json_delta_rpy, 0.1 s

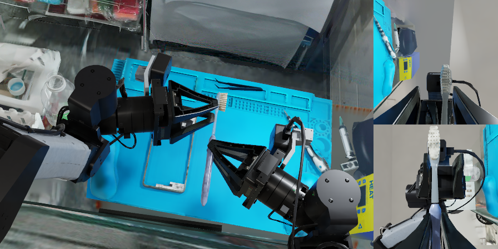R 325 -63 181, 48 88 -1, -1 0 -100, 13. L 395 -43 169, 23 -97 0, 4 1 100, 39. Camera 0 3 852, 47 -2 -88, 12 -99 9

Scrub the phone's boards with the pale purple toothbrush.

{"right": {"grip": 0.00}, "left": {"position": {"x": -0.1, "y": -0.6, "z": 0.4}}}
